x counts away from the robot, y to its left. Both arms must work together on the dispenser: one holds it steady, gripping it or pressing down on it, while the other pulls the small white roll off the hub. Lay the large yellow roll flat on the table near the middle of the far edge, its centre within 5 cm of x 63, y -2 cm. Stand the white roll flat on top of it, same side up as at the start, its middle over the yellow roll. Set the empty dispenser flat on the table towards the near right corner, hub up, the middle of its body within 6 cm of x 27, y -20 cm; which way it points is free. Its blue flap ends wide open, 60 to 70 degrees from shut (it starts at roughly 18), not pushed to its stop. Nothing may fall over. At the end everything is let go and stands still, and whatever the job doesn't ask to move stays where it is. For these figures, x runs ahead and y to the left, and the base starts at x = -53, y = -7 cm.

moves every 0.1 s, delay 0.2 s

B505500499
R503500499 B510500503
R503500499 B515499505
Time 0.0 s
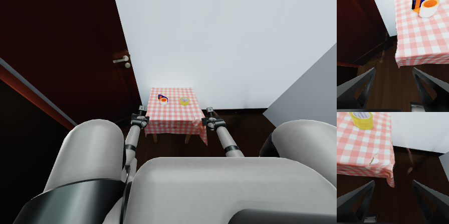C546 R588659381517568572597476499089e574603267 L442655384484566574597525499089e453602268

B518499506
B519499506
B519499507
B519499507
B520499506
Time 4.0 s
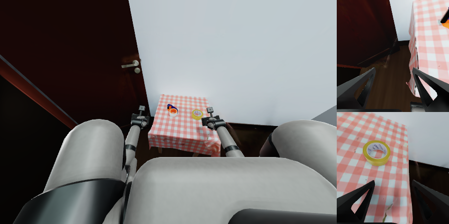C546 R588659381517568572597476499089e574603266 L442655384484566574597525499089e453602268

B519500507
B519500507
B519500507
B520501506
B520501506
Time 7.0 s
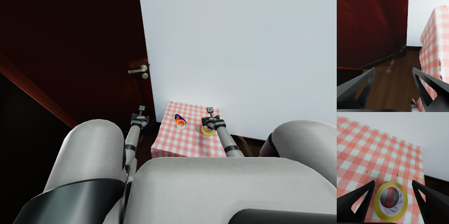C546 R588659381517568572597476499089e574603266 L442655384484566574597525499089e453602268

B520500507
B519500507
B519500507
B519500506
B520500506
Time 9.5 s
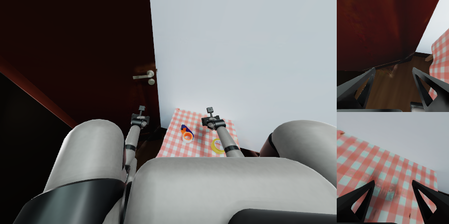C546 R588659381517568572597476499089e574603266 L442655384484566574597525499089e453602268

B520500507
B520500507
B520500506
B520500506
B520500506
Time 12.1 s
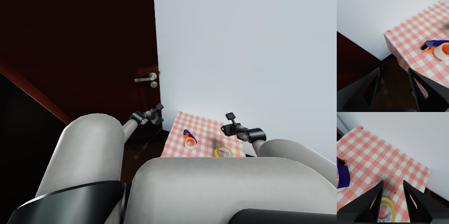C546 R604642346495576565597487522046e594596231 L490641374558570542551509414069e433588272

R510491460495493503500 L540484494498527498500
R509492461495493504500 L545479495499528497500
R508492465496493504500 L545479494499528496500
R508492470496494503500 L543481494498526497500
R504493475497495503500 L537484496499522497500
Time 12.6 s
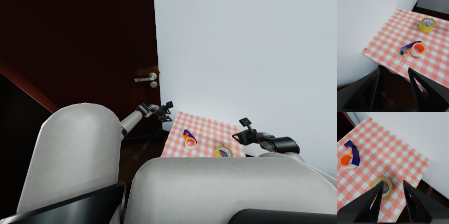C546 R611636327484580558594495533046e596590217 L509634368573568505504502400069e437582284

R504494479498496502500 L533486496500520497500
R502496484498496502500 L524490497500514498500
R501497488498497502500 L518493497499510499500
R501498493e492506497 L512495498500507500500
R501498495e490508498 L507497499500505500500
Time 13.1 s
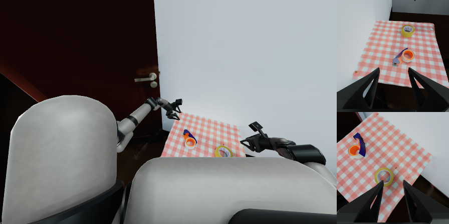C546 R614632317478582553592500539046e595587210 L523629366574565481475500403069e446579293

R501498498 L504498499500503500500
R499498501
R498499501
hold
hold
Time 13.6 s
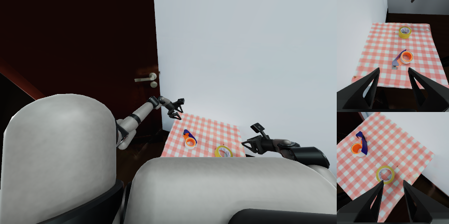C546 R614632315477582552592501539046e593589209 L525628365573565478471500404069e449579295

R499499501
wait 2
R500506501e501507500 L500507500e501507500
R500513501e501514500 L500514500e501514500
R500519500e502519500 L501518500e499520500
R501523499e502524500 L500523499e497524500
R502525498e501524499 L500523499e498524500
R501522499e502523499 L500522499e497523500
R503522499e503524499 L500523499e496525500
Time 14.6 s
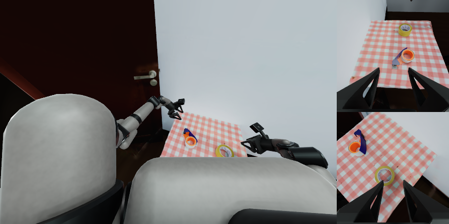C546 R613634316476582552592501540046e592589209 L525629366572566478470501404069e450579295

R501525498e502524499 L500523500e497525500
R501525498e501523500 L497522502e498523500
R501523498e502522499 L498521502e497523500
R502523499e503524499 L499523500e496525500
R501525499e502524500 L500523500e497524500
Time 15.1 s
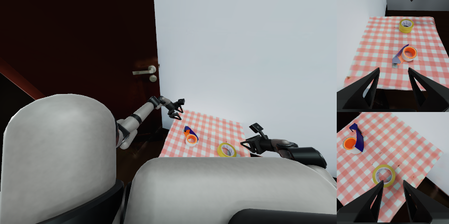C546 R614632316477582553592500540046e592588209 L525629366573565478470500405069e450578295

R501526498e501523499 L498522501e498523500
R501523498e502522499 L498520501e497523500
R503522499e502524499 L499523500e497525500
R502519498e501518499 L500517500e498518500
R501512498e502511499 L499510499e497511500
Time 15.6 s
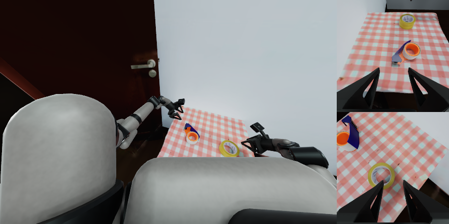C546 R613632316477582553592500540046e592588209 L525629366572565478470501405069e450577295

R503507499e502508499 L500506500e497509500
R500508498e501505500 L498504502e498505500
R501506498e501504499 L498504501e498505499
R501506498e502504499 L498504501e497505500
R501506498e502505499 L498504501e497506500
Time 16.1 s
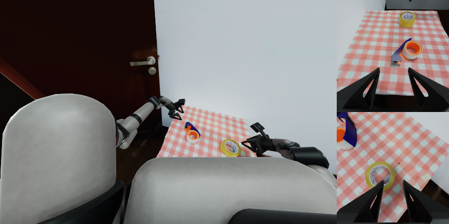C546 R613632316477582553592500540046e592588209 L526629365572565477470500405069e450578295

R502506499e502506499 L499506500e497507500
R503506499e503506499 L499506500e497508500
R502505500e503507500 L500506499e497508500
R502506499e502507500 L500506499e497508500
R501507498e501505500 L498504501e498505500
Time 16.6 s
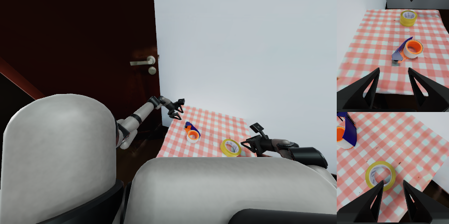C546 R614631317477581553592500540046e592588209 L526629365573565477470500405069e450577295

R501507498e501504499 L498503501e498504500
R501506498e501504499 L499504500e498505500
R502506498e501505499 L499505501e497505500
R502505498e502505499 L498504501e497505500
R502504499e502504499 L498504500e497505500
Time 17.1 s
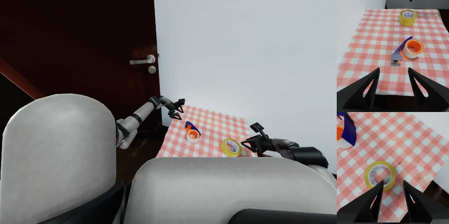C546 R613633316477582553592500540046e592588209 L525629365572565477470501405069e450578295

R503503499e503504500 L499503499e496505499
R502502499e503504500 L499503499e497505500
R502502499e503504500 L499504499e497505500
R502503499 L499503500
R502503499
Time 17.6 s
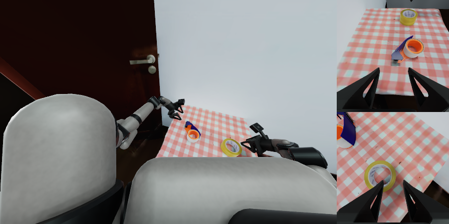C546 R613633316476582553592501540046e592589209 L525629365573565478470500404069e450578295

R501502499
R501502499
R501502500
R501502500
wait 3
R497509508 L508511494500501500500
R493516517 L515521487
R493519519500499500500 L522526484500502499500
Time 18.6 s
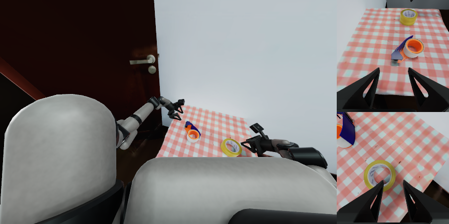C546 R613635317477582552592501539046e593589211 L525630365572565478471500404069e451579295

R497516518 L523528483500503499500
R500519511e498508510 L520524489
R499520507e495509507 L520521492
R500516505 L517518494
R499514504 L515516494
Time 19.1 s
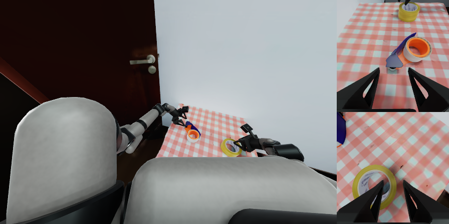C546 R611645323477582551592501540046e594591215 L534642360572565477469501405069e455583294

R501506504 L510509496
R500501503 L505504498
R501498503 L502501499
R501499503 L501502500
R501499502 L501502500
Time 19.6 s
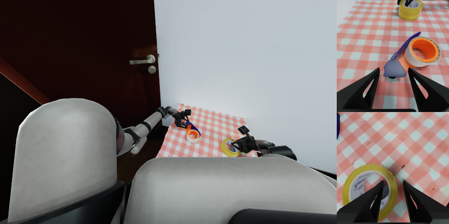C546 R610649323476582551592501540046e593592216 L537646358572565477469500405069e459584294

R501499502 L502501499
L502500500
hold
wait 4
R500501500501500500461 L500501500500500500460
R500501500501500500461 L500501500500500500460
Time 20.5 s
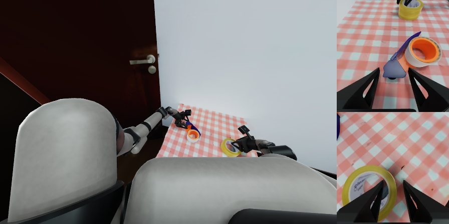C546 R610649324476582552592501540046e593592217 L538646358572565476469501405069e459584294

R500502499500500500474 L500501500499500500470
R500502499499500500486 L500501500499500500482
R500502499499500500486 L500501500500500500482
R500502499500500500486 L499501500500500500482
R500502499
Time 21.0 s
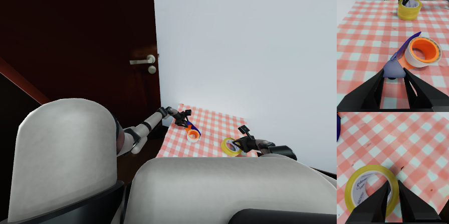C546 R610648324476582553591500540023e593593217 L538646358572565476469500405043e459584294

L499501500
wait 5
R500489500 L499495500
R500477501 L499489501
R496475512500503500490 L496488504500496500490
R490480524501507501490 L492491508500492500490
R487486544502513501490 L486496514500486500490
R487489558502518501490 L481500515499482500490
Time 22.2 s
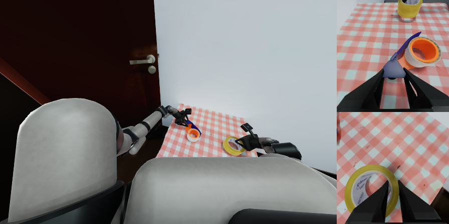C546 R611643326481583552594500534023e592594222 L537642359573565479472501404043e456585292

R487490566503520501490 L477502517499478500490
R492487567503522499490 L475502519500477500490
R491488567503523500490 L477501518500479499490
R486489568503522501490 L480501516499481499490
R486490563503520501490 L484501514499483500490
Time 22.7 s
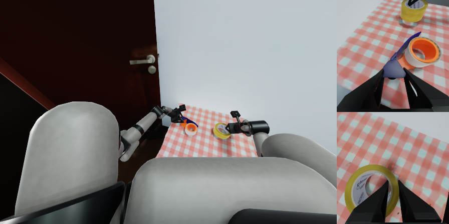C546 R606642354502583555600499498023e584601249 L527641368576565505506501400043e450587287

R486490557503518501490 L486500511500485500490
R488493545503514502490 L491500508500489499490
R488496537503511502490 L493502506500491499490
R494504523502506501490 L495503504499494499490
R498510513 L497503503500497499490
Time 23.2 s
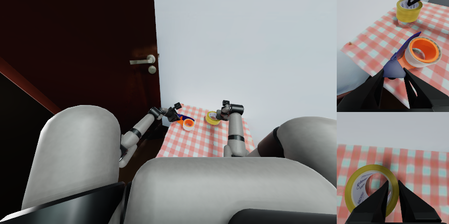C546 R601642377517583553595500470023e567601275 L520642373573565522528501404043e448590283

R499511506 L497504503
R500508503 L497507502
R500504504 L499508501
R500504504 L500507502
R500503502 L501503503
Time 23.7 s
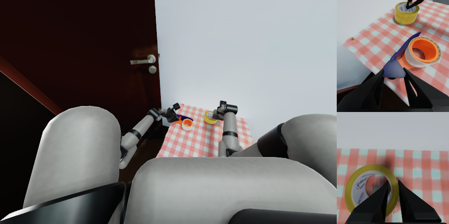C546 R601647379518583553595500468023e564599279 L519644373573565523530500405043e448591282

R500499503 L501500503
R500498502 L501499503
R500498502 L501499502
R500498502 L501499502
R500499502 L501500502
R500499502
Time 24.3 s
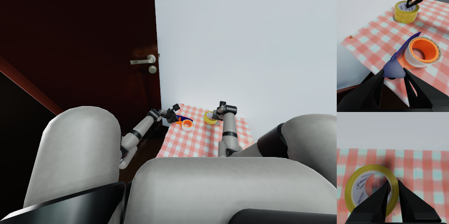C546 R601648379518583553595500468023e564599279 L519645374572565523530500405043e448591282

R500499502
hold
hold
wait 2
R500500501501500500520
R500500501500500500520
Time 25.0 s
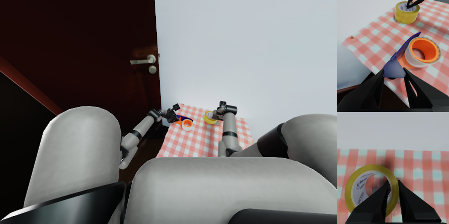C546 R601648380518583553595500468023e563599279 L519645374573565524531501405043e449591282

R499501500500500500517
R499502499
R499504497
R500503498
R500502499
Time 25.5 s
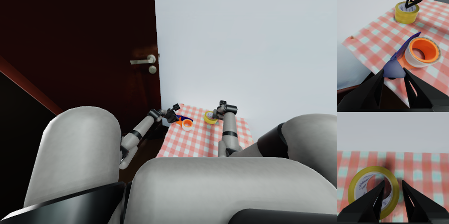C546 R601647381518582555595500468041e563599279 L519645374573564524531501405043e449591282

R499488496
R498474493
R492466492501498499500
R487469489501497499500
R469485483502489500500
R457499478502483500500
R446509472502480501500
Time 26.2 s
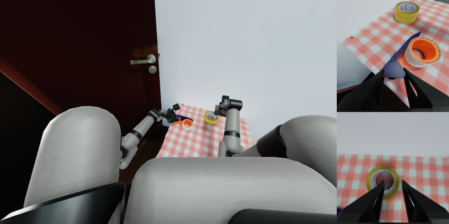C546 R595631377516579559596500473041e564601274 L519645374573564524531501405043e449591282

R444509470503479500500
R440506472504478500500
R441505473505478500500
R446504475504479500500
R450504476504480500500
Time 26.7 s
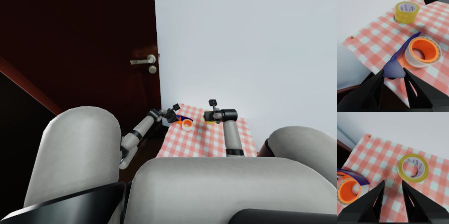C546 R566632365492575566599501510041e569607256 L519645374573564524531501405043e449591282

R460503481504484500500
R467504484502488500500
R479503489501492500500e515495495
R485501493502494500500e514495497
R496501497
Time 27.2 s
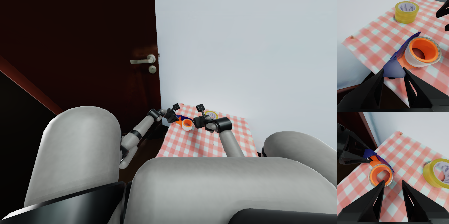C546 R545633356474571565593501535041e575606247 L519645374573564524531501405043e449591282

R498501499
hold
hold
R496506508500500500460
R493513516500500500460
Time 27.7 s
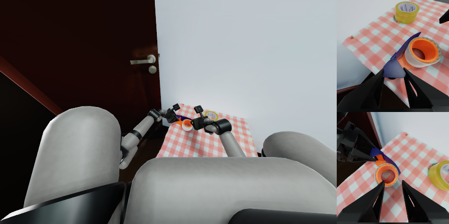C546 R544633356473571565593501537041e578605248 L519645374573564524531501405043e449591282

R494517521500501499473
R494514522501501499494
R498508520
R503504518
R505500518
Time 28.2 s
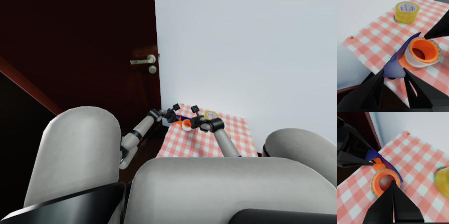C546 R542639363473571565593501537000e576605253 L519645374573564524531501405043e449591282

R505500517
R506503519
R506507522
R502508525
R499507527
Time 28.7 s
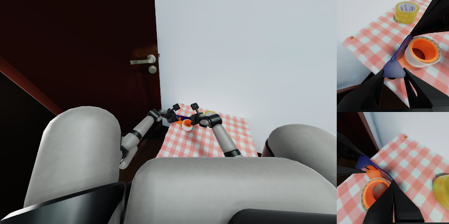C546 R543641372473571565593500538000e575604260 L519645374573565524531501405043e449591282

R496503524
R495501520
R494501510
R496501504
R498501501
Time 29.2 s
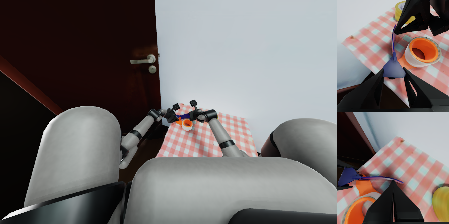C546 R544642382474571566593500536000e573602268 L519645374573565524531501405043e449591282

hold
hold
R499502500
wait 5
R503493490500500500540
R506485480500500500540
R506484469500500500540
R506493461498501500540
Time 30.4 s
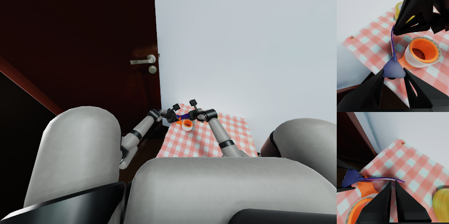C546 R543638379473570567592499538029e574602266 L519645374573565524531501405043e449591282

R500501456498501500540
R495504456498500500533
R493507458498500500517
R494506460498501499506
R494511471
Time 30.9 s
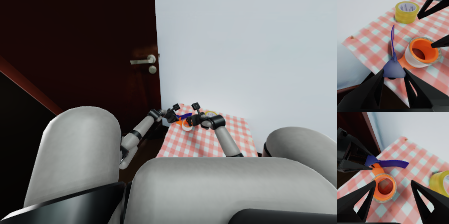C546 R542635361473570567593500538088e576605252 L519645374573565524531501405043e449591282

R495517481
R497523496
R498527505e503499504
R497523512e501499512
R495512518
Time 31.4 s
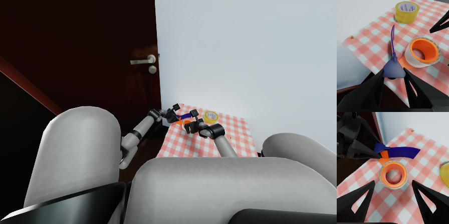C546 R539644354474571565593500537089e575606246 L519645374573565524531501405043e449591282

R495506518
R495506516
R497503509
R500501504
hold
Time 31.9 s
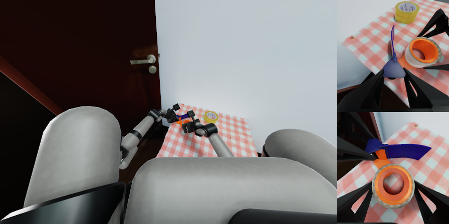C546 R536648361474572565593500537089e574606251 L519645374573565524531501405043e449591282

hold
R501500500501500500476
R501500500501500500476
R501500500500500500486
R501501500500500500487
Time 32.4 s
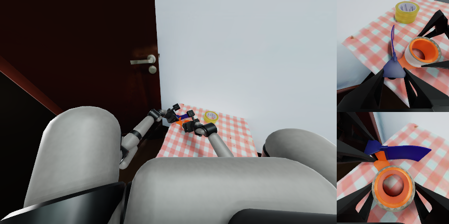C546 R536648361473571565593500538079e574606251 L519645374573565524531501405043e449591282

R501501499500500500487
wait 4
R500490500
R500480500
R499474500
R500473501
R501469502
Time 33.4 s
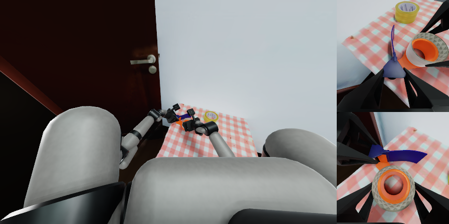C546 R536642361473571565593500538079e575606252 L519645374573565524531501405044e449591282

R502466502
R512473507500504500490
R522482511501508500490
R537493516500513500490
R546499518500515501490
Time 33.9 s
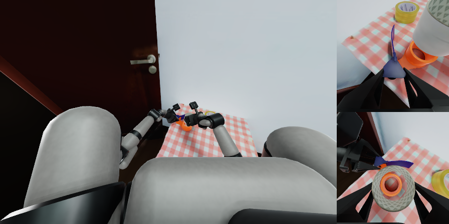C546 R541629363477571567594499533079e574605255 L519645374573565524531501405043e449591282

R553504520499517501490
R553505521499518501490
R551502522500518501490
R551501523500518501490
R546503521501513500490
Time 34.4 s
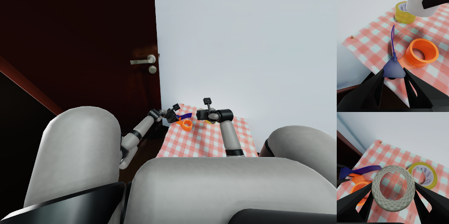C546 R567629372497571570600500504079e570606260 L519645374573565524531501405043e449591282

R540502519501508500490
R533505515500503500490
R529507514
R517513509
R509518504
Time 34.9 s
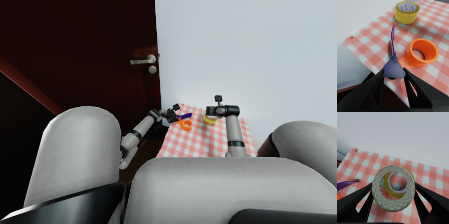C546 R587631380506571570600500491079e570604267 L519645374573565524531501405043e449591282

R502518501
R500515500
R499512500
R498512499
R499510499
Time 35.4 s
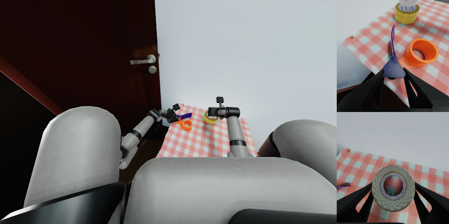C546 R590636382507570571600500490079e572603268 L519645374573565524531501405043e449591282

R499507499
R498505499
R499504499
R499504499
R499503500
R499503500
R499503500
R499502500
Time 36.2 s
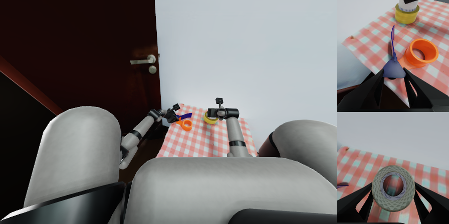C546 R590638382507571570600500491079e572603267 L519645374573565524531501405043e449591282

hold
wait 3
R500501500500500500514
R500501500500500500512
R500501500500500500510
hold
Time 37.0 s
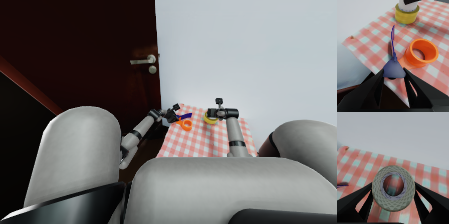C546 R589638382506571570600500491088e572603267 L519645374573565524531501405043e449591282

hold
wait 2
R500492494 L501491499
R499483489 L502481499
R500473483 L512481487500503500490
R503469481 L520488477499505501490
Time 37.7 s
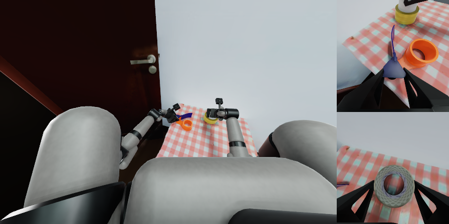C546 R588636380506571570600500492089e573603266 L520642374573564524531501405043e448591281

R511475478 L533498462499507501490
R518482477501500500500 L539501456499508500490
R530488471 L541505451499508500490
R535490468501500500500 L538505453499508501490
R537490468 L539502455499508501490
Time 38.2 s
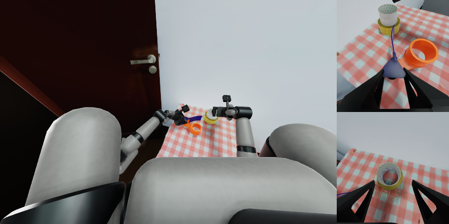C546 R596623369506570572600500491089e576604258 L537638357576564515519501402043e448593279

R534491469501499500500 L540501455500508501490
R528491473 L543500455500508500490
R525492477501500499500 L545498454500508499490
R516493484 L544498455500508499490
R512494487e512495485 L544497455500508499490
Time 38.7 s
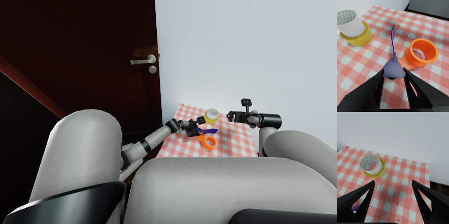C546 R613619355508568573599500490089e584603247 L557640333576565504504501400043e453595276

R507495493501499500500e511495489 L544498455500508500490
R507497495 L544500456499508500490
R502499498 L540503458499507501490
R502499499 L538501460500507500490
L532501467500506500490
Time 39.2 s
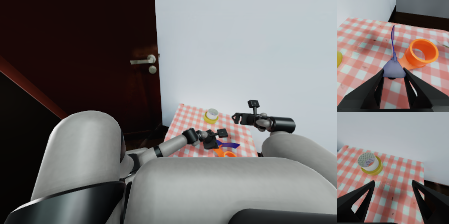C546 R617617351507568573600500490089e587602242 L578639311576564492489501401043e463598275

R500498500 L527503473499505500490
R500498500 L516509484
Re506497497 L509514491
Re507497497 L504515494
L503512495
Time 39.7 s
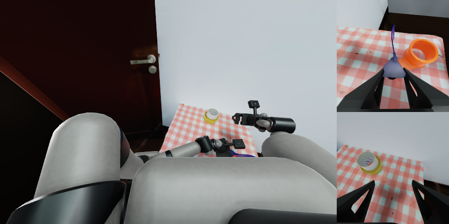C546 R616617351507567574600500491089e587601242 L589641300575565487483500401043e471599274

R502502499 L502508497
R501502500 L502507498
L501505498
L501503499
hold
